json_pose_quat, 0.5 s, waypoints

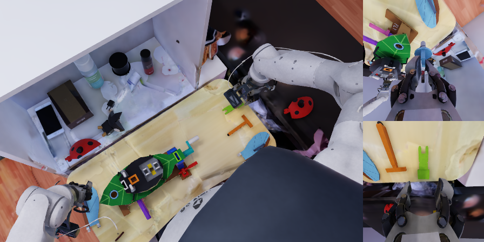R 361 -414 40, 0 23 -97, 100 -5 -1, 61. L 372 249 170, 16 -20 -97, 78 63 0, 8. Camera 131 39 1150, 25 -17 -95, -57 -82 0
{"right": {"position": [0.361, -0.414, 0.040], "rotation": [0.083, -0.720, -0.684, -0.080], "gripper": 0.061}, "left": {"position": [0.372, 0.249, 0.170], "rotation": [0.118, 0.426, 0.895, -0.057], "gripper": 0.008}}

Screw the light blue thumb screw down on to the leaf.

{"right": {"gripper": 0.062}, "left": {"position": [0.318, 0.185, 0.200], "rotation": [0.097, 0.682, 0.720, -0.085], "gripper": 0.000}}
